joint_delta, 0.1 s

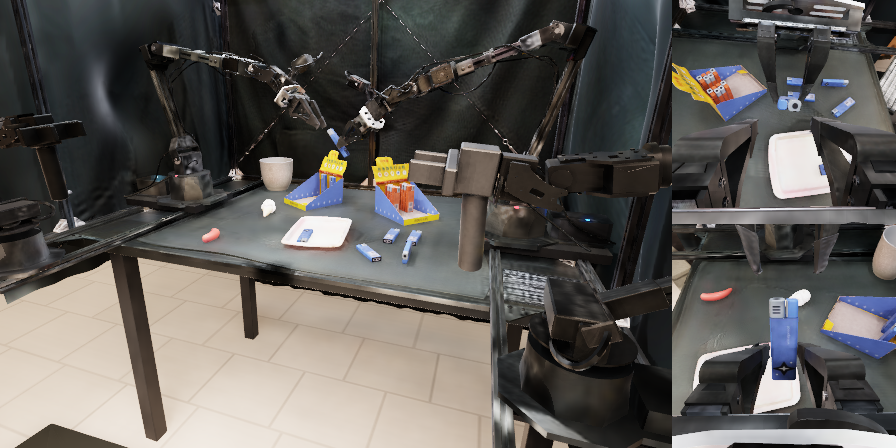R joints 0 -16 36 3 15 -2, 0 -36 224, -1 81 -59, 100 0 -2, 25. L joints 1 -17 28 3 24 -7, 5 30 272, 1 -81 -59, -100 -5 6, 46. Camera -979 -378 350, 89 33 -32, 35 -94 0

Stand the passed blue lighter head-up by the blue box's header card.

R500498497496496499475 L497501497497497505501
